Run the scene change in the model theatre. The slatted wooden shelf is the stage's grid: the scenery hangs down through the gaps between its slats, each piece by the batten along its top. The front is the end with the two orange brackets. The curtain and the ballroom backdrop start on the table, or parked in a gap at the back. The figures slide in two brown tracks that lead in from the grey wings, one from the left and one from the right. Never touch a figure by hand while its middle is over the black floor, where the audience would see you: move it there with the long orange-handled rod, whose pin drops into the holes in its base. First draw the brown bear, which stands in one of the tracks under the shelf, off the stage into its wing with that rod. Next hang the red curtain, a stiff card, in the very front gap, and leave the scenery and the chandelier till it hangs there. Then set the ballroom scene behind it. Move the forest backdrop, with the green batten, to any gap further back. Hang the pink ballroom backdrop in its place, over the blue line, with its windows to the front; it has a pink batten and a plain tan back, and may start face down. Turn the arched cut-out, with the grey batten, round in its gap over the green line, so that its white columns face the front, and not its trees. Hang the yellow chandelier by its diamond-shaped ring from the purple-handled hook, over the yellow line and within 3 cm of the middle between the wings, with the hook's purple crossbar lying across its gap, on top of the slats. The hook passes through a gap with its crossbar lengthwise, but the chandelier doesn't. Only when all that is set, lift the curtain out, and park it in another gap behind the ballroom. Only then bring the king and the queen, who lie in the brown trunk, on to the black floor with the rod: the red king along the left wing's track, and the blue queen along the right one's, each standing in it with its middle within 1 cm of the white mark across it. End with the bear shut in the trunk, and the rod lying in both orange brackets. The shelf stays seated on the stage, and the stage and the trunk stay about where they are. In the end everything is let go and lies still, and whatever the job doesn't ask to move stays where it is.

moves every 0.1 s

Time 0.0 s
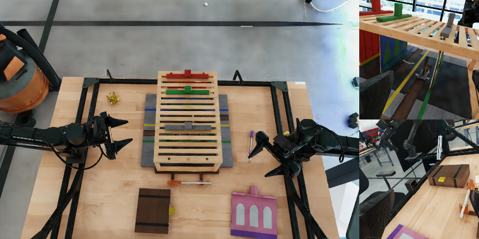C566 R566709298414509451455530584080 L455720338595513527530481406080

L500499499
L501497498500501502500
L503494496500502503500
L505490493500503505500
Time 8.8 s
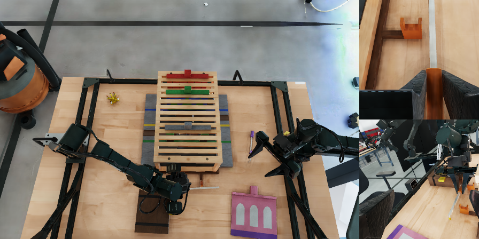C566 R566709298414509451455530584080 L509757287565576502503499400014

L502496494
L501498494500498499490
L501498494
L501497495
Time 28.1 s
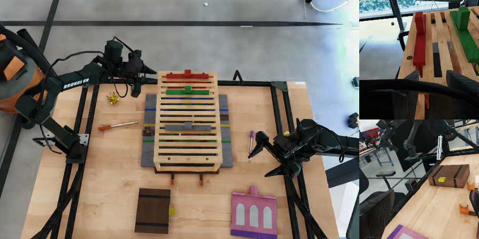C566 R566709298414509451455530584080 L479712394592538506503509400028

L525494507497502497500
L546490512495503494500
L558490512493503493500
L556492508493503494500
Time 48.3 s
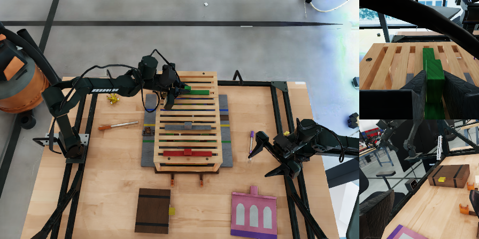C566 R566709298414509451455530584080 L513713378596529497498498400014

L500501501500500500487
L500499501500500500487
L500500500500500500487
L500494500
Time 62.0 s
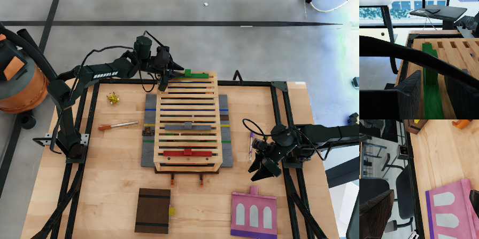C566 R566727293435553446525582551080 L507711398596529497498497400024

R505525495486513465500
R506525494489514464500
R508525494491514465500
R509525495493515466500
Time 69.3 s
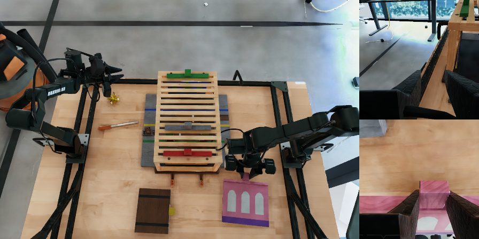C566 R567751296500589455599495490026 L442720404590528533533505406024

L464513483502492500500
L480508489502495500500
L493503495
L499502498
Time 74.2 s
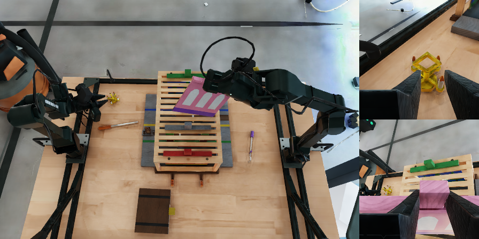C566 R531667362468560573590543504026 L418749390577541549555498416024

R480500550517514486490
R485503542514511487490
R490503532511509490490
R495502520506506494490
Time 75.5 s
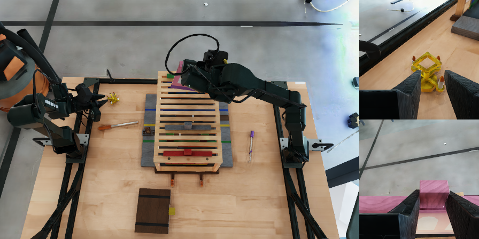C566 R524673379493549587597522495026 L418749390577541549555498416024

R492513500501500496490
R493512500501500496490
R494512500500500497490
R494513500500500497490
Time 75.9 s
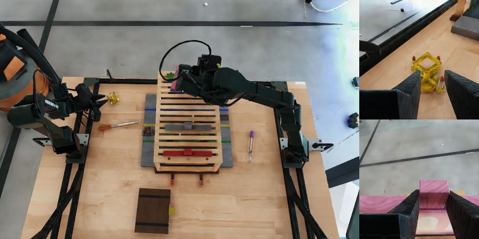C566 R521677379495549587598518496026 L418749390577541549555498416024

R494514500
R493514500500500497490
R493514500500500497490
R494512500500500497490
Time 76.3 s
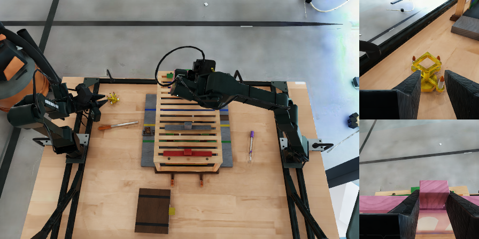C566 R519683379497549587599514495026 L418749390577541549555498416024

R496513500500500497490
R495513500500500497490
R495515500
R496515500500500498490
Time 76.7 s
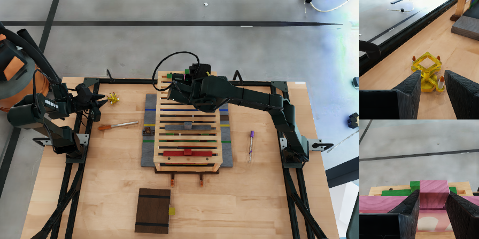C566 R517688379499549587599510495026 L418749390577541549555498416024

R496515499500500497490
R496513499500500497490
R496514500
R497515500500500498490
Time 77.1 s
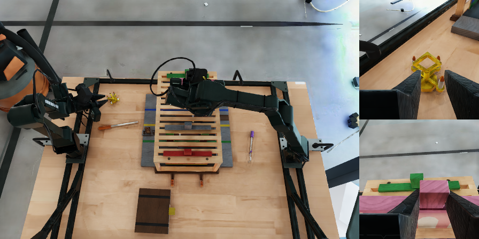C566 R516695379501549587600507495026 L418749390577541549555498416024

R497516500500500497490
R498515500
R497515500500500498490
R498514500
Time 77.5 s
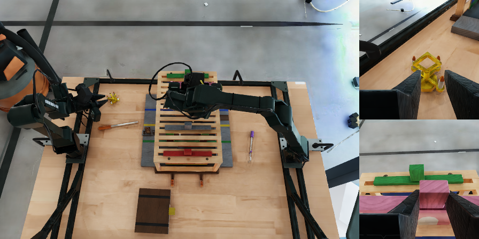C566 R515701379502549587600504495026 L418749390577541549555498416024

R499512500501500498490
R499513500
R498511500
R499511500
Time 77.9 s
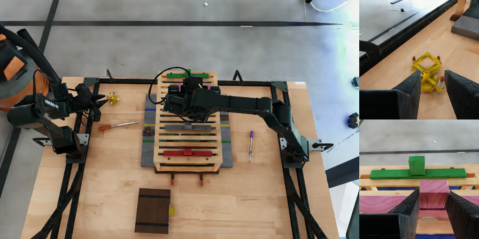C566 R515705379503549587600502495026 L418749390577541549555498416024

R499509500500500499490
R499509500
R499507500
R499506500500500499490
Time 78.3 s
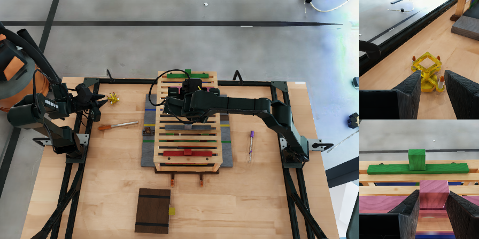C566 R515708379503549587600502495026 L418749390577541549555498416024

R500507500
R499506500
R500505500
R500503500
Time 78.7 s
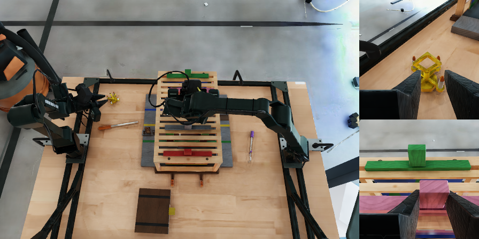C566 R515710379504549587600501495026 L418749390577541549555498416024

R500503500
R499504500
R499504500
R500504500500500499490
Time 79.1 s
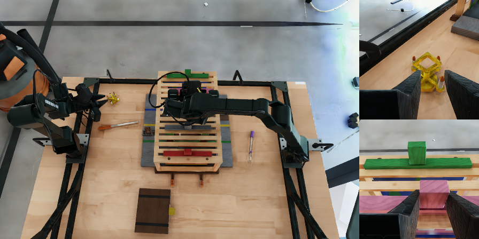C566 R514711379504549587600501495026 L418749390577541549555498416024

R500504499
R500505500
R500505500
R500505500
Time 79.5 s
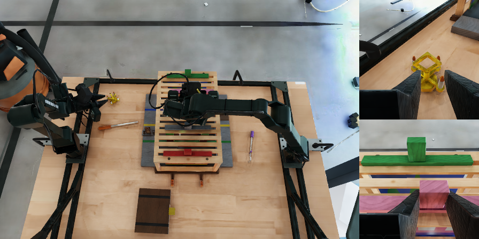C566 R515713379504549587600500495026 L418749390577541549555498416024

R500504500
R500504500
R500502500500500499514
R500502500500500499511
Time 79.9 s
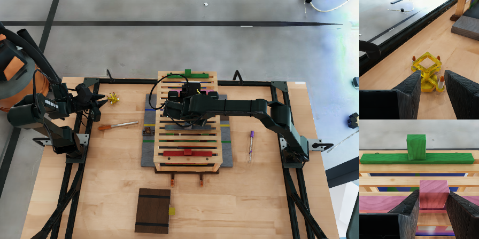C566 R515714379504549587600500495031 L418749390577541549555498416024

R500500500500500500509
hold
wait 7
R500499498
R500498496
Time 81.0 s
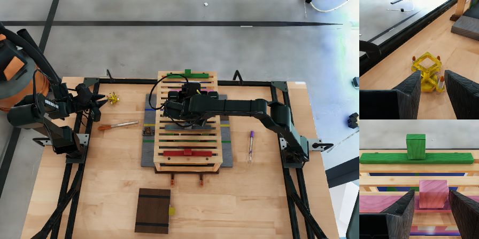C566 R515714379505549587600500495036 L418749390577541549555498416024

R500498494
R500498495
R500498496
R500498497
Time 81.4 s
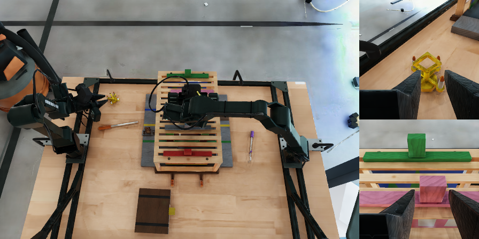C566 R515713377504549587600500495036 L418749390577541549555498416024

R500498497
R499498497
R499498496
R500498497
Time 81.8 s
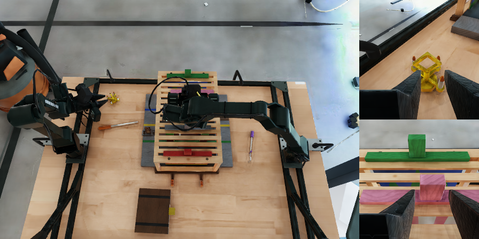C566 R515712376504549587600500495036 L418749390577541549555498416024

R500499497
R500499497
R500499497
R500498497
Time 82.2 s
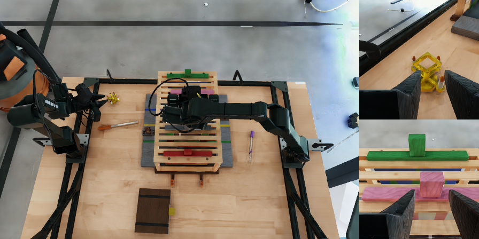C566 R514712374504549587600500495036 L418749390577541549555498416024

R500499497
R500499498
hold
hold
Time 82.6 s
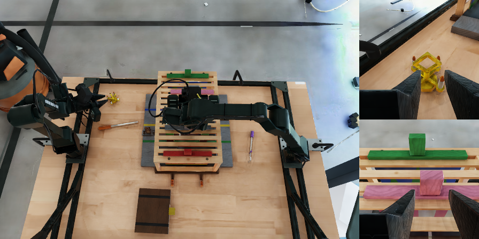C566 R514711373504549587600500495036 L418749390577541549555498416024

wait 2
R500500500499499499500
R500501499497498497500
R499500496495495494500
R499500495493493492500
R499501493491490489500
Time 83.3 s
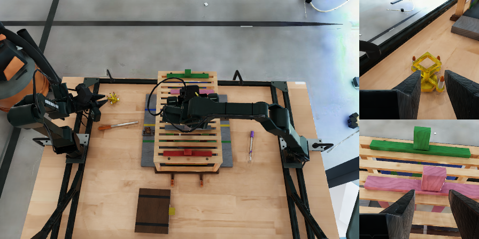C566 R514711372503555583600491503036 L418749390577541549555498416024

R499499491489488488500
R499499489487485487500
R499498487486483487500
R499497485486480487500
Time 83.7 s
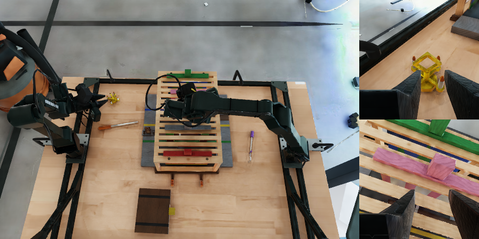C566 R514711367497570572594477526036 L418749390577541549555498416024

R499495483486478487500
R499494482487477488500
R499493480487475490500
R499492479487474491500
